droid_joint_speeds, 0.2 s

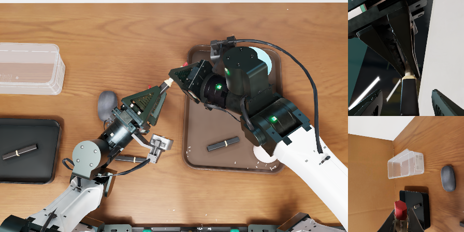R joints 35 80 69 -16 -19 69, 330 39 312, 51 74 -43, -7 -46 -88, 9. L joints -19 72 14 78 28 82, 294 75 296, 65 -70 30, 24 -18 -95, 45. Camera 26 42 908, 34 0 -94, 0 -100 0

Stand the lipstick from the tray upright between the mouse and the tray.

[-0.22, 0.06, 0.12, -0.12, -0.19, -0.12, 0.98, 0.00, 0.03, 0.00, 0.04, 0.00, -0.20, 0.51]
